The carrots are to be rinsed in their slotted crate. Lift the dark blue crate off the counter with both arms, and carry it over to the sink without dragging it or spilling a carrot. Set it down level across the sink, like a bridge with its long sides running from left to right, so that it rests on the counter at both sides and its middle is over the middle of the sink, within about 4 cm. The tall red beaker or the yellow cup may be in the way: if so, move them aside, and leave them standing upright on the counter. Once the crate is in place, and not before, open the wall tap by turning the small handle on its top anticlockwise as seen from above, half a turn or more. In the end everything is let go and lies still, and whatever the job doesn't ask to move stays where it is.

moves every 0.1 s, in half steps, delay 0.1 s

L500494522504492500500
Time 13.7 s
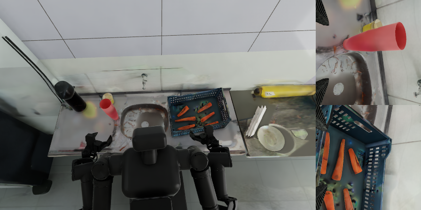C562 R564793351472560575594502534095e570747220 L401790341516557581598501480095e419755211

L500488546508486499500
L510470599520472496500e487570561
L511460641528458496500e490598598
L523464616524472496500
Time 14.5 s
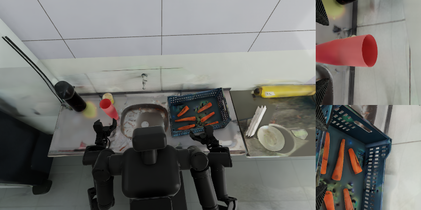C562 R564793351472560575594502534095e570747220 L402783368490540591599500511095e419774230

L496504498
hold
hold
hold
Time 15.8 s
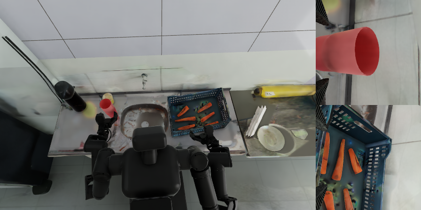C562 R564793351472560575594502534095e570747220 L399793387490541591599500511095e407779247

L500516548
L501510534
L503504518500500500494e485498515
L503500506500500500494e486496505
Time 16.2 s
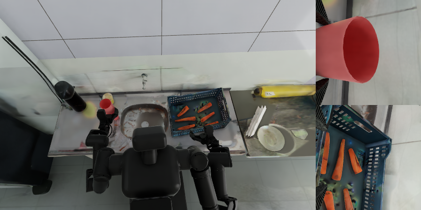C562 R564793351472560575594502534095e570747220 L398796396490541591599500511095e406781255

L504498502500500500488
L504500500500500498488
L504500500500502498488
L504500500500502500488
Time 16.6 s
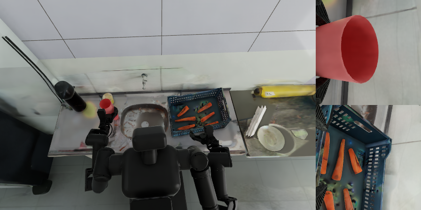C562 R564793351472560575594502534095e570747220 L398796397490541591599500511085e404781256

L500500500500500500494
L500500500500500500494
L500500500500500500494
L500500500500500500504
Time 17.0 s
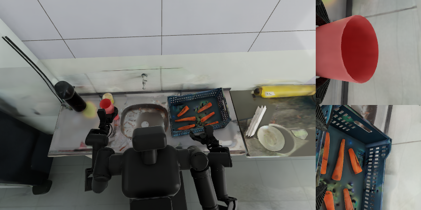C562 R564793351472560575594502534095e570747220 L398796397490541591599500511085e404780256

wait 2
L494484500
L488470499
L460454499502496500500
L436444499504492502500
L402460494504486502500
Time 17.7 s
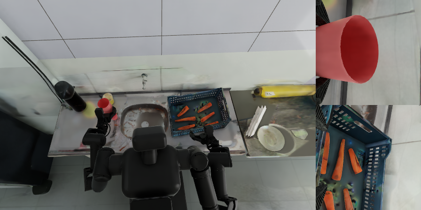C562 R564793351472560575594502534095e570747220 L392791395488542590599500513085e402780257

L384476493504482500500
L373494488502478500500
L375496488502478502500
L396510492500484502500
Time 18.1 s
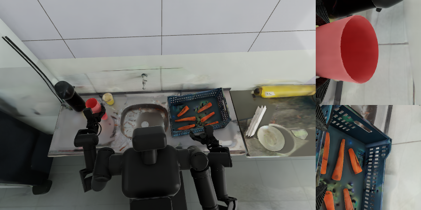C562 R564793351472560575594502534095e570747220 L369789393476541588597500526085e400779258

L418520493502488500500
L452528496502494500500
L474532496
L494524500
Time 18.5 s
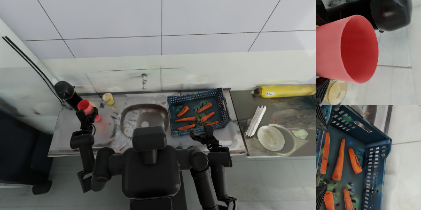C562 R564793351472560575594502534095e570747220 L357794392471540587595500531085e399779257

L500512500
L502502502500500500514
L500500500500500500510
L500500500500500500508
